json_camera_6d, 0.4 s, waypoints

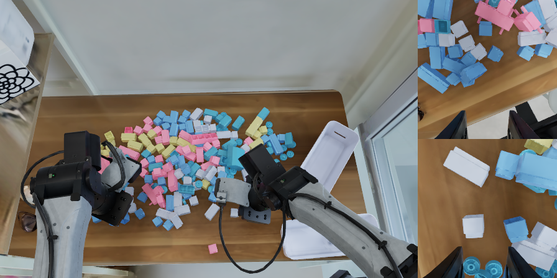R 84 164 803, -32 34 88, 14 -90 40, 35. L -203 148 712, 5 34 94, 90 39 -19, 33. Camera 865, -1 -40 -92
{"right": {"position": [0.084, 0.164, 0.803], "rotation": [-0.938, -0.252, -0.239, 0.140, -0.904, 0.403], "gripper": 0.035}, "left": {"position": [-0.203, 0.148, 0.712], "rotation": [0.428, -0.858, 0.282, 0.902, 0.388, -0.188], "gripper": 0.033}}

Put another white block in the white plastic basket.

{"right": {"position": [0.084, 0.175, 0.804], "rotation": [-0.942, -0.224, -0.250, 0.107, -0.906, 0.409], "gripper": 0.035}, "left": {"position": [-0.203, 0.147, 0.712], "rotation": [0.429, -0.858, 0.281, 0.902, 0.390, -0.188], "gripper": 0.034}}
